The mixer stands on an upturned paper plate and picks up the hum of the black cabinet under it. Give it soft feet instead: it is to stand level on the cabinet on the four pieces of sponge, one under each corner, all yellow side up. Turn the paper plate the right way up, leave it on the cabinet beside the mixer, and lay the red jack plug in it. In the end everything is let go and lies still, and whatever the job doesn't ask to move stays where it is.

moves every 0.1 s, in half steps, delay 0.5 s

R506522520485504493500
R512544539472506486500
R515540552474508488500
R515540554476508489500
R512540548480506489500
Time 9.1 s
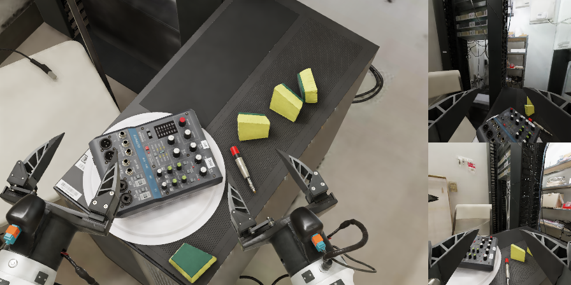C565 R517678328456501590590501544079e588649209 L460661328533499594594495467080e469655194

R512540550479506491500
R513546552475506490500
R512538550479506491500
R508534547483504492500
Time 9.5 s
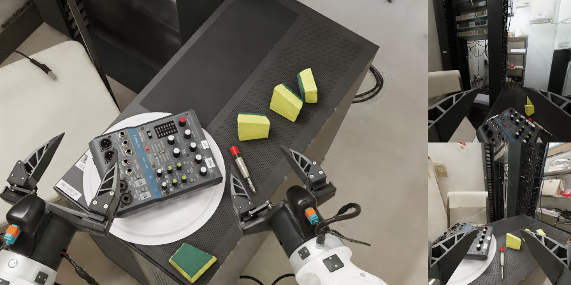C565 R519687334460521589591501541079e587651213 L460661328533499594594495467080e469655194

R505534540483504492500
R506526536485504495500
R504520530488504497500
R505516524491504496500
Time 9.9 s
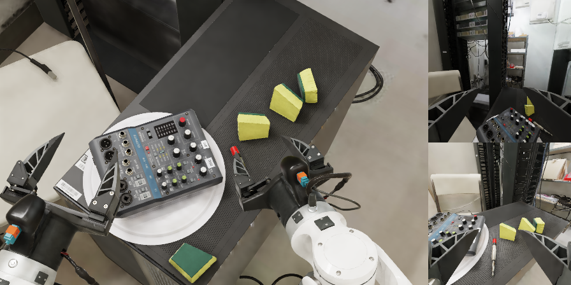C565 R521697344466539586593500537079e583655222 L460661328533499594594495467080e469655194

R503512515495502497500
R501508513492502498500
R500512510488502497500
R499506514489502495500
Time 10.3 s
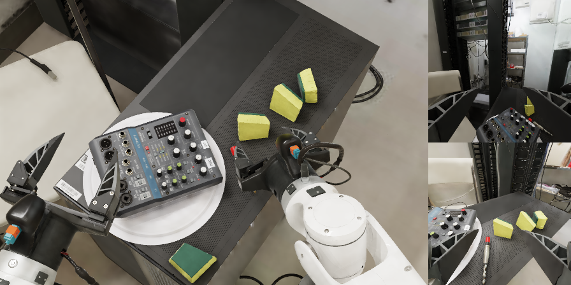C565 R523704351470550581594500534079e579657230 L460661328533499594594495467080e469655194

R501508513489504495500
R501508515488504497500
R499508512490504498500
R500502508
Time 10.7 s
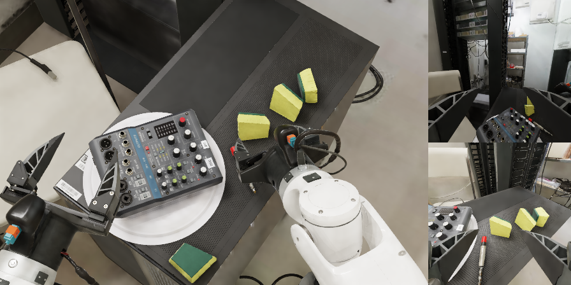C565 R523707353473556578594500533079e577658234 L460661328533499594594495467080e469655194

hold
hold
hold
R498514508
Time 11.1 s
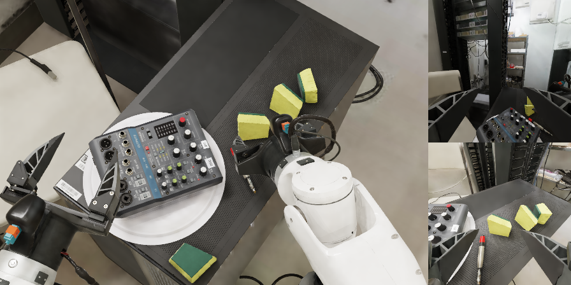C565 R523709355476563574595499531079e574658238 L460661328533499594594495467080e469655194

R493526515
R486536526500498498500
R482542533
R487528522
R490518518
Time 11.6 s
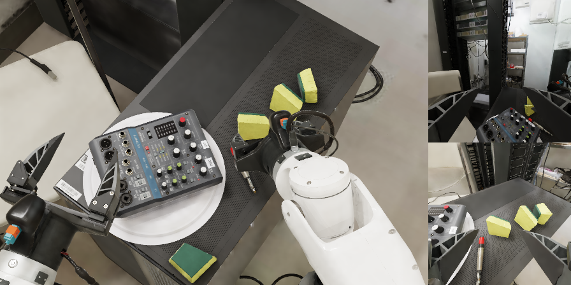C565 R523709356477564573595499530079e573658240 L460661328533499594594495467080e469655194

R489518522
R492512517500500500460
R495502505500500500460
R498498500500500500460
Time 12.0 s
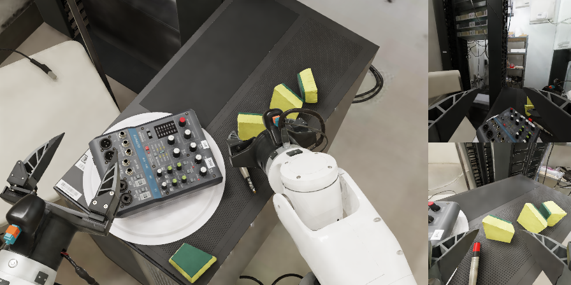C565 R521716361477564573595498531079e570658245 L460661328533499594594495467080e469655194

R498500500500500500460
R498500500500500500460
R500500500500500500460
R501470494
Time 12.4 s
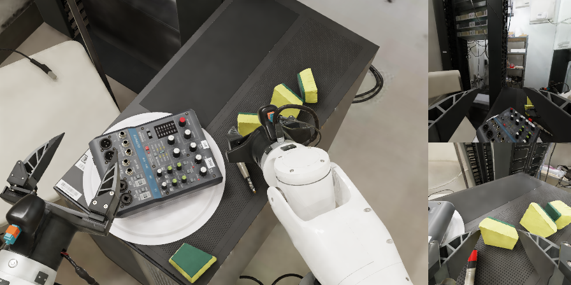C565 R520719364477564573595499531062e568658249 L460661328533499594594495467080e469655194

R505440489
R503452495
R502484498
hold
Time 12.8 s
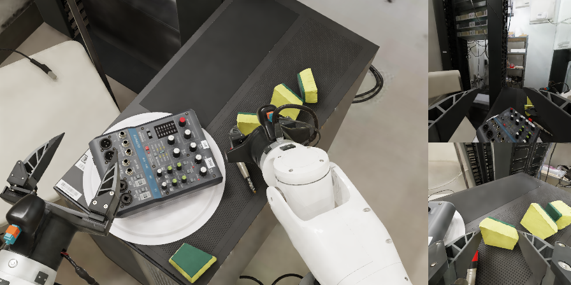C565 R520719364477564573595499531056e568658248 L460661328533499594594495467080e469655194

hold
hold
hold
R500496500491488496490
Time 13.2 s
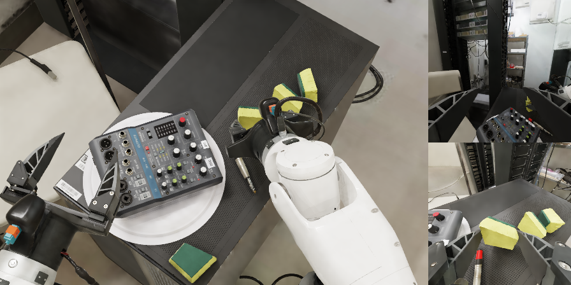C565 R520711363477564573595499531056e569658246 L460661328533499594594495467080e469655194

R498492502483476492490
R493484513484472490490
R487488512482472490490
R487496512480474489490
R489498514482474488490
R489502512483472486490
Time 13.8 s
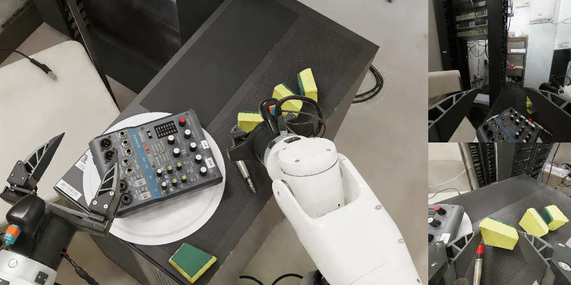C565 R520712362475569568593499536056e571657249 L460661328533499594594495467080e469655194

R492506510483472484490
R493506513485472482490
R495508511485472482490
R500510510485472482490
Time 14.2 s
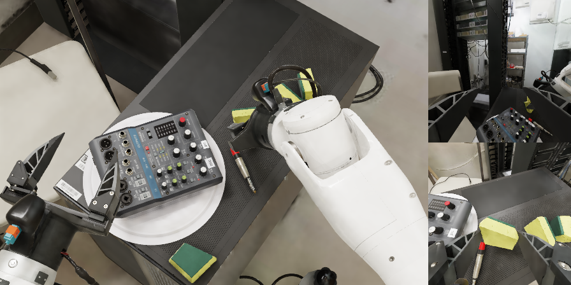C565 R518711363468580551584499554056e576653262 L460661328533499594594495467080e469655194

R502512509486474480490
R504508509488474479490
R500504508488472479490e464440560
R502510509494484489490e473460537
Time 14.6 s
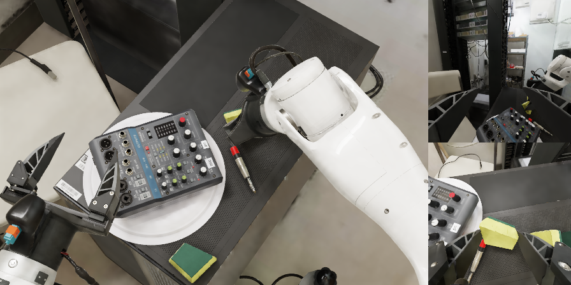C565 R515713363468588534572500570056e576644276 L460661328533499594594495467080e469655194

R504516509499494494490
R504518499500500498522
R498506500500500500522
R498502500500500500519
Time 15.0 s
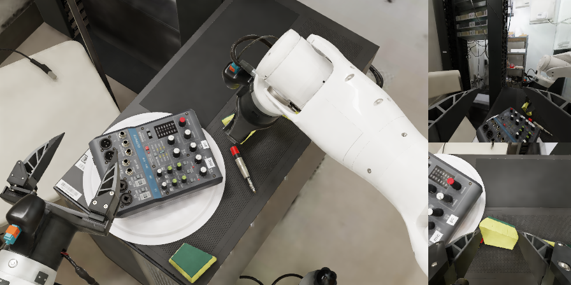C565 R515716363474595518557500582055e572635288 L460661328533499594594495467080e469655194

hold
hold
hold
hold
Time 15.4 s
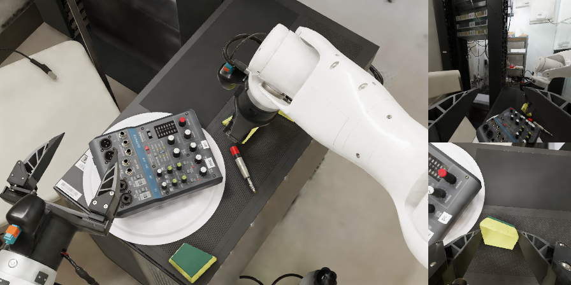C565 R516718365477596516553499585065e569631292 L460661328533499594594495467080e469655194

R512488492
R524476485
R538458478
R541444474
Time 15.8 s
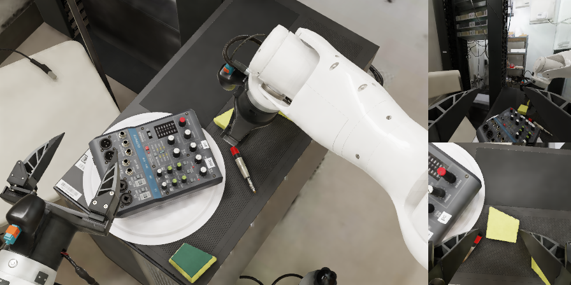C565 R516719365477596516553499585076e570631292 L460661328533499594594495467080e469655194

R526462485
R507488495
R499502496
R501502496
hold
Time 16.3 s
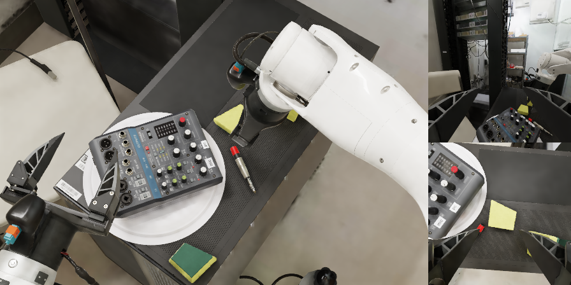C565 R521712361478596516553499585076e577631290 L460661328533499594594495467080e469655194

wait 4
R502500502505512507500
R503500503510526512500
R506506499511534515500
R510506502512532513500
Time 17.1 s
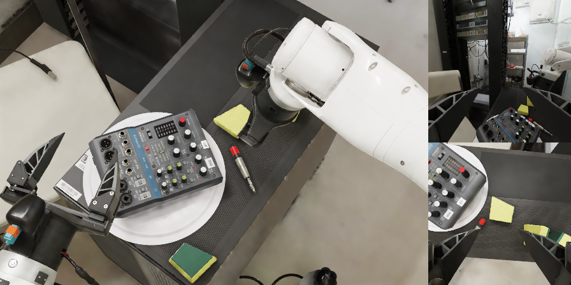C565 R523709360477596516553498585076e583631288 L460661328533499594594495467080e469655194

R507504504513532513500
R505504503513532515500
R500506498513532515500
R504504501514532511500
R500504498516532512500
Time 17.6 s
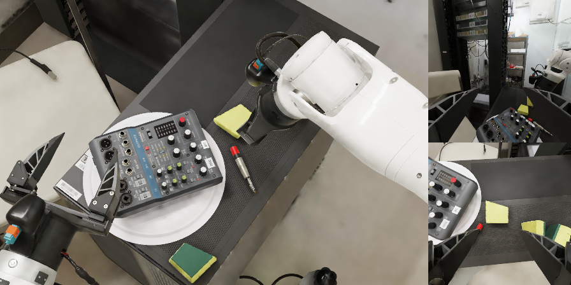C565 R523709361474593527568498573076e586635283 L460661328533499594594495467080e469655194

R502504502516534512500e490528453
R504508501516534510500e489524459
R507504504517530506500
R502506498517530506500
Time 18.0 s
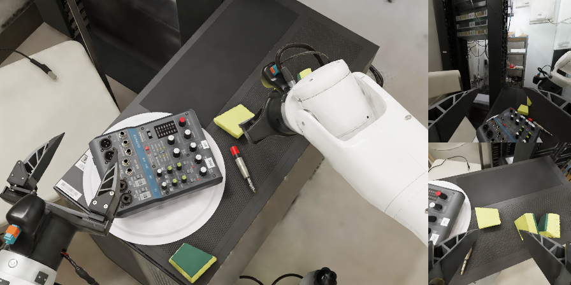C565 R526709363474586543583497555076e586644272 L460661328533499594594495467080e469655194

R505504503517534506500
R502506500517532506500
R503504503518532504500
R506508501516532502500
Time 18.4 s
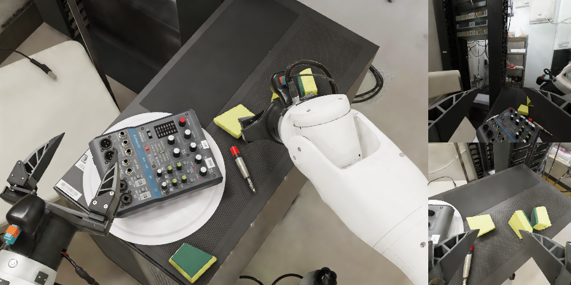C565 R527709365481578559594498534076e582651262 L460661328533499594594495467080e469655194

R506506501516532500500
R505506503516534500500
R503508503516532500500
R503506503517532498500
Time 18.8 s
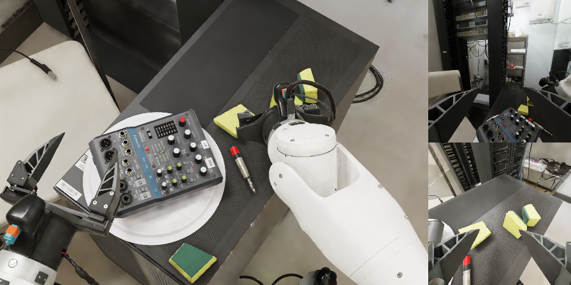C565 R528709366494568573599498511076e575655254 L460661328533499594594495467080e469655194

R505504505517532496500
R501504506518532494500
R503504507518532494500
R499502504516532493500
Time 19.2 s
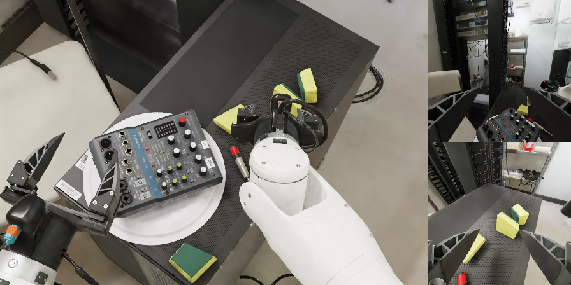C565 R531710367512558580599498486076e566657251 L460661328533499594594495467080e469655194

R499500504514532491500
R497500505508518493500
R495500505
hold
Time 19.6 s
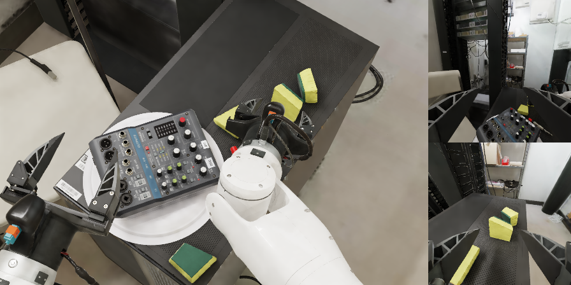C565 R533710368534546582593498462076e555657254 L460661328533499594594495467080e469655194

hold
hold
hold
hold
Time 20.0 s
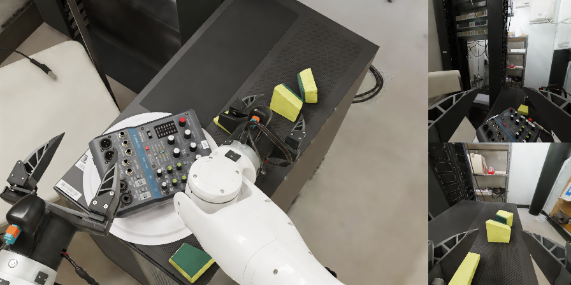C565 R533711369549538578585498448076e544653260 L460661328533499594594495467080e469655194

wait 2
R502512509500504500500
R503524515500510500500
R507526526500508500500
R511522533500504500500
R518516531
R515510526
R507504514500500500460
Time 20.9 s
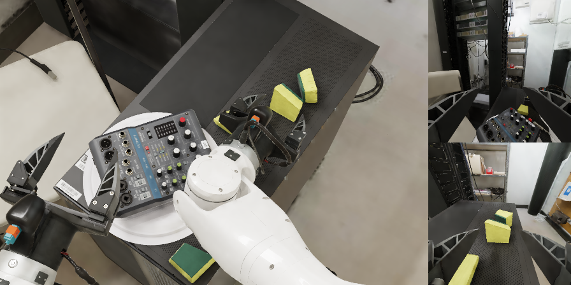C565 R534712370552537577584498445076e542651263 L460661328533499594594495467080e469655194

R503498505498500500460
R500500500500500500460
R502502498500500500460
R502502498500500500460
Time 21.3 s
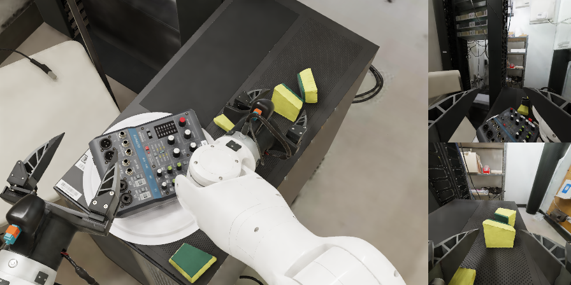C565 R536717375554537576582498443076e536643274 L460661328533499594594495467080e469655194

R500502500500500500460
hold
R497472495
R492442490
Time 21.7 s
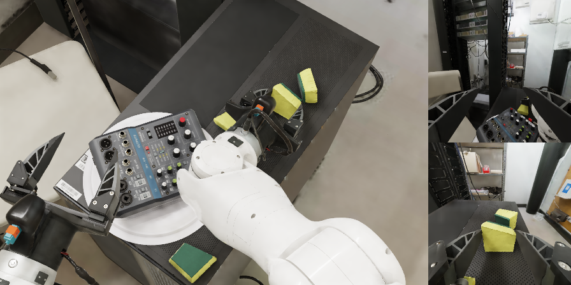C565 R537716376554537576582499442055e534639278 L460661328533499594594495467080e469655194

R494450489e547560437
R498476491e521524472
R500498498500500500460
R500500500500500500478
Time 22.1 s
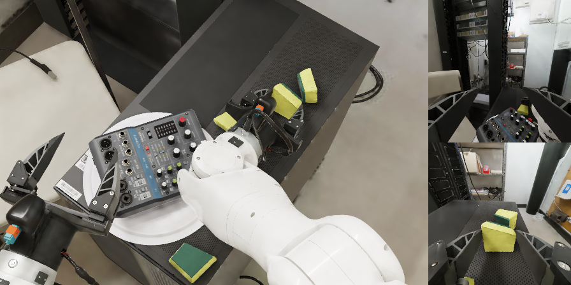C565 R537716377554537575582498442055e535640277 L460661328533499594594495467080e469655194

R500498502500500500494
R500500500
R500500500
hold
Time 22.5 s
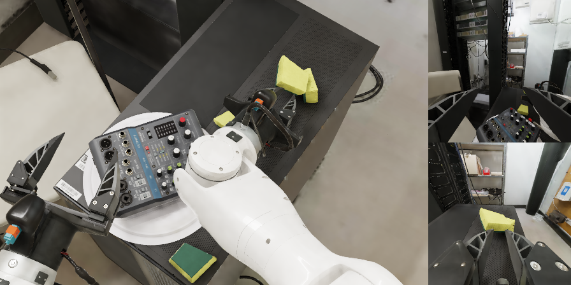C565 R536709375554537576582498443014e541648268 L460661328533499594594495467080e469655194

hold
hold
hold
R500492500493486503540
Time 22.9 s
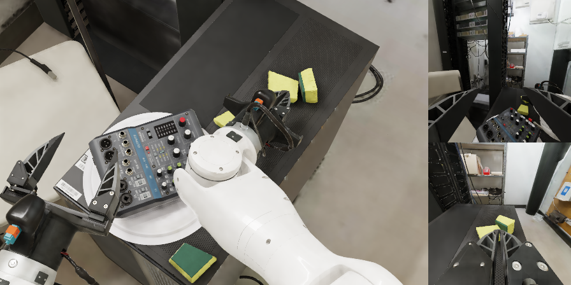C565 R536709375554537575582498443000e542649267 L460661328533499594594495467080e469655194

R502486500487472503540
R515484497487468503540
R519484498485468503522
R525486499485468503509
R528488502487470503500
R533494501485470501500
R530494503486468499500
R532494503486468497500
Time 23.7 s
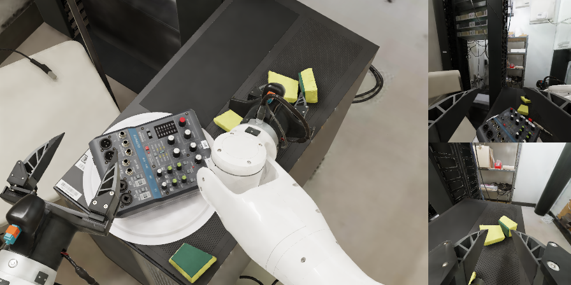C565 R536707375538546580591495459046e553654260 L460661328533499594594495467080e469655194

R530496503486470497500
R522496503492482498500
R518498502494486499500
R511502498492482498500
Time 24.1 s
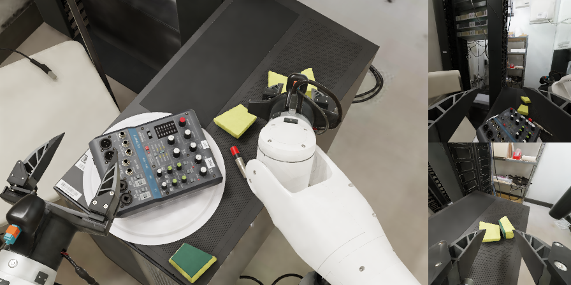C565 R541706376519556581598493482051e567656257 L460661328533499594594495467080e469655194

R518500502493482496500
R512498503492484498500
R512498503491478496500
R512498501487470495500
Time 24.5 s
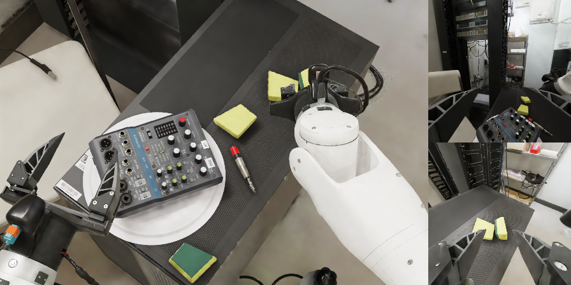C565 R545706376505562578600491500051e579653257 L460661328533499594594495467080e469655194

R512496503493480496500
R509496504
hold
hold
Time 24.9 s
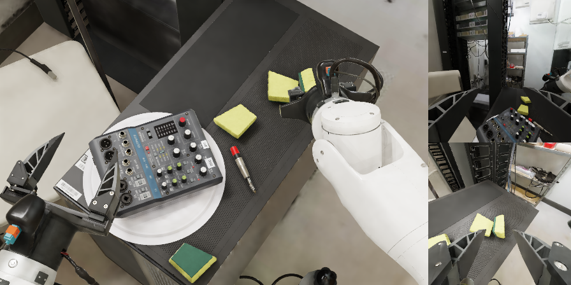C565 R548706376496567574599491514051e585651259 L460661328533499594594495467080e469655194

hold
R499516506
R497528512
R493540523
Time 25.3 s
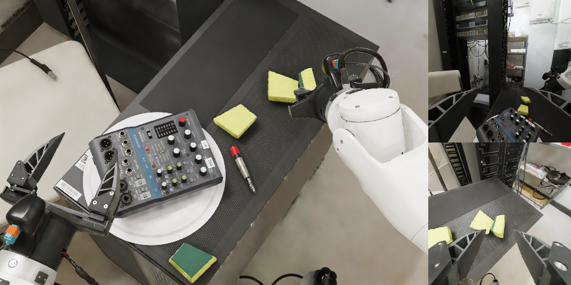C565 R549706376489570570596490525051e591647262 L460661328533499594594495467080e469655194

R489542530498500500500
R493526521
R494516517
R495518521
R495514513500500500460
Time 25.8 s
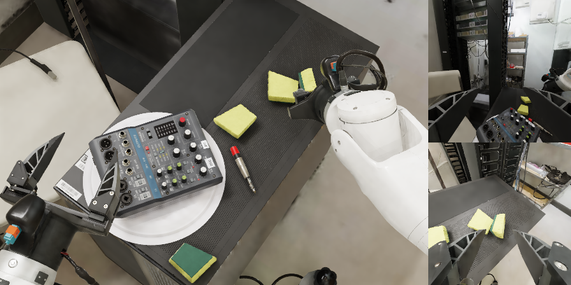C565 R549710378489570570596490525051e589647264 L460661328533499594594495467080e469655194

R497502505500500500460
R498498502500500500461
R498500500500500500473
R498500500500500500474
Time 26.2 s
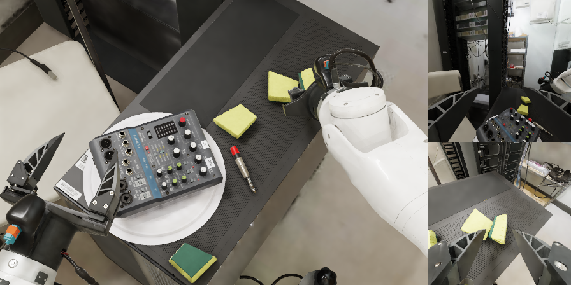C565 R548715382490571570596490525051e585647268 L460661328533499594594495467080e469655194

R498500500500500500474
R499470494
R501440488
R501452496
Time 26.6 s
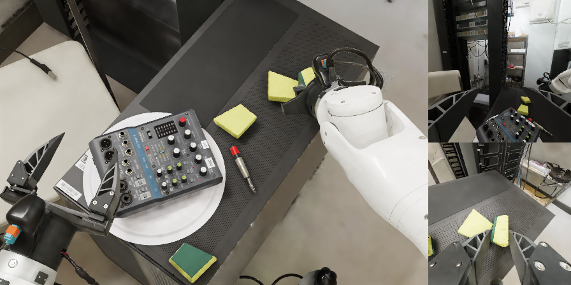C565 R548716384490571570596489525027e584646269 L460661328533499594594495467080e469655194

R502482500
hold
hold
hold
hold
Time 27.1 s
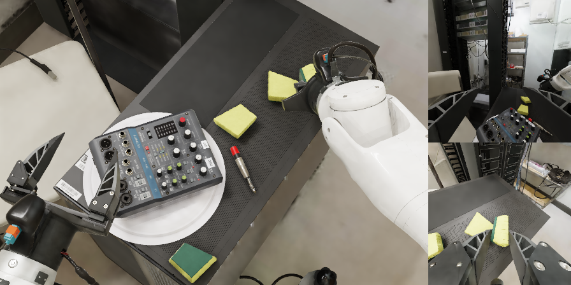C565 R547710382490571570596489525026e586646268 L460661328533499594594495467080e469655194

R502482500501490488490
R500464502503478476490
R484446509506472473490
R473442510504470472490
R458450515504470474490
R451458520506472473490
R442474520504472472490
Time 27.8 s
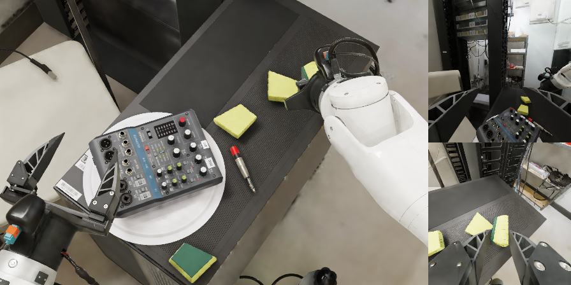C565 R548707382491572569594484529026e588645269 L460661328533499594594495467080e469655194

R438484521504470472490
R438492521504470472490
R438500519504472472490
R438508519502472472490
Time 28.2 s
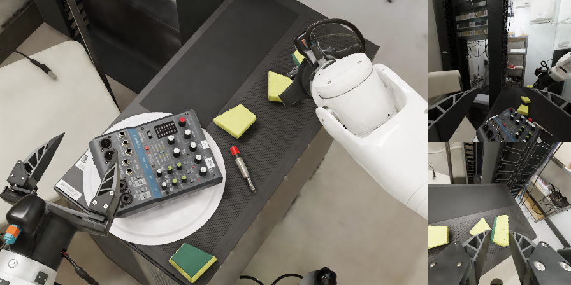C565 R543698384491572569581465547026e590640275 L460661328533499594594495467080e469655194

R438512521502472472490e451466546
R442516522504472472490
R444520520504470472490
R447528517502470472490
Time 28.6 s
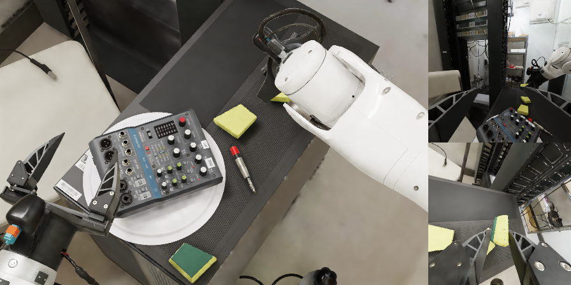C565 R531695388491571569562449560026e585635284 L460661328533499594594495467080e469655194

R451530520504472472490
R457538517504472472490
R464546513503472470490
R480540508503472470490
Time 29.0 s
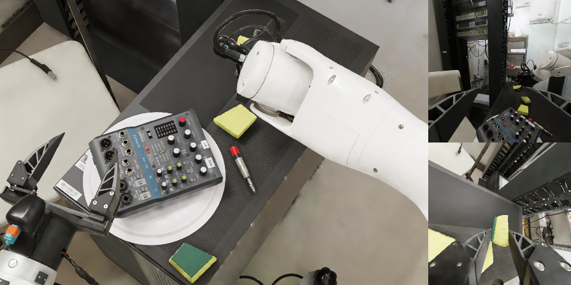C565 R519699391491572569537438569026e575629292 L460661328533499594594495467080e469655194

R490528506504472472490
R501524504502484484490
R502524502499496494490
R500518500500500498534
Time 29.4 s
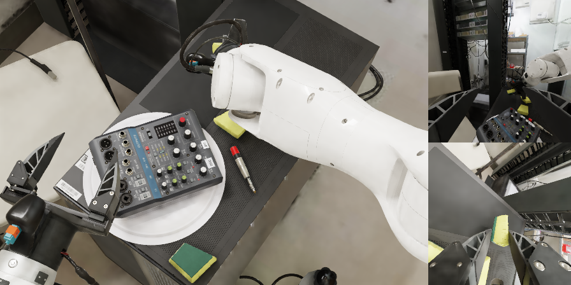C565 R509706394491572568510432573026e562626296 L460661328533499594594495467080e469655194

R500514498500500498534
R501510494500500500528
R501510488500500500509
R504506472
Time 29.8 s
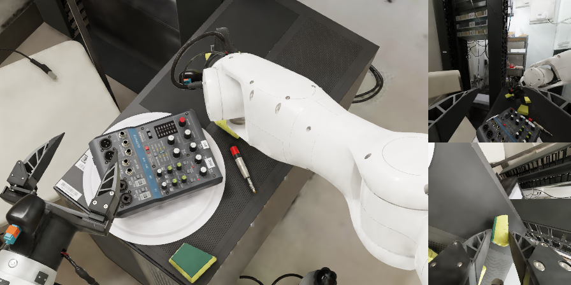C565 R507712395491573568489431572026e552626295 L460661328533499594594495467080e469655194

R505502460
R503498458499504506500
R502494462498508510500
R501492469498510510500
